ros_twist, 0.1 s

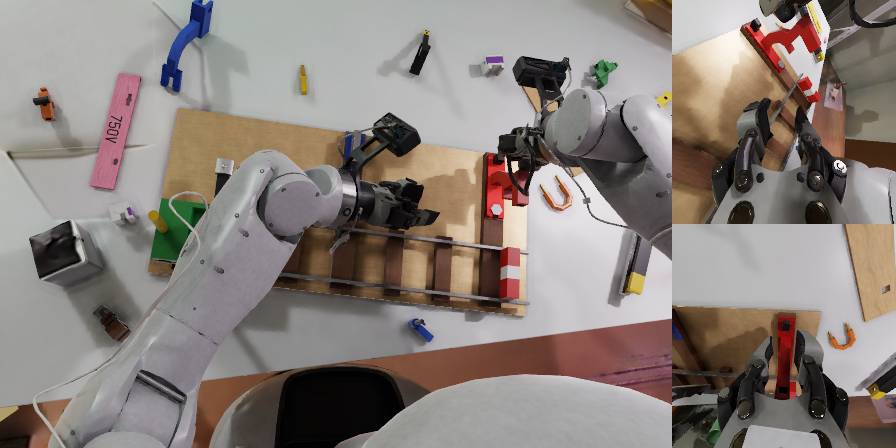R 463 -204 85, 26 2 -97, -9 -99 -4, 30. L 360 -46 103, 3 -89 -46, -66 -37 66, 31. Camera 155 195 868, 23 -14 -96, -3 -99 14

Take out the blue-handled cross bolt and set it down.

right_twist: {linear: {x: 0.000, y: 0.000, z: 0.000}, angular: {x: 0.00, y: 0.00, z: 0.00}}
right_gripper: {position: 0.030}
left_twist: {linear: {x: -0.211, y: 0.079, z: -0.007}, angular: {x: 0.43, y: -0.81, z: -0.63}}
left_gripper: {position: 0.030}
